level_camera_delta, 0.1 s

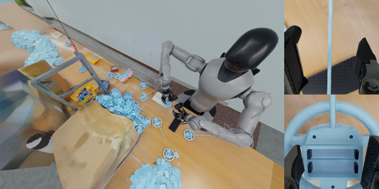R 249 967 481, 22 87 -45, -90 0 -44, 56. L 311 926 361, -33 71 63, 89 0 47, 45. Camera 1143, 0 86 51, 100 0 0

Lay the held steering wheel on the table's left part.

R500500500500500500460 L497500503499502500501
